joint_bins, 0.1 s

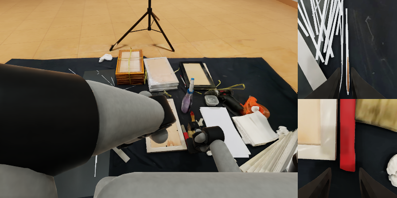R joints 21 13 -7 -116 1 76 -2, 407 -171 47, 27 5 -96, 14 -99 -1, 38. L joints -38 -45 124 -68 -93 -12 -23, 478 212 44, 56 14 -81, 27 -96 2, 16. Torso joints 19. Base. Camera 64 60 749, 70 -1 -71, 0 -100 1

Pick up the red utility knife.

128 128 128 128 128 128 128 113 128 129 127 131 128 129 130 48 128 128 128 128
